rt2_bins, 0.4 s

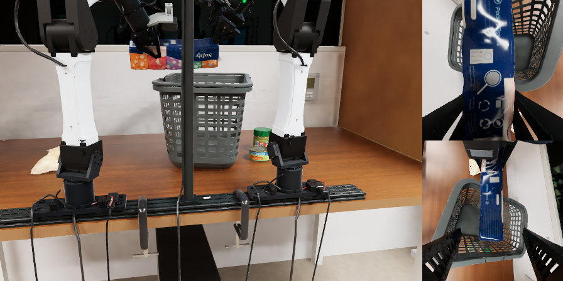R 276 -107 422, 45 54 -71, 85 -4 52, 97. L 312 57 367, 44 -45 -78, -86 4 -51, 49. Camera -757 84 378, 95 -17 -26, -17 -98 0

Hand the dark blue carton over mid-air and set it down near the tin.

0 133 131 120 128 128 128 0 128 127 128 128 128 128 231
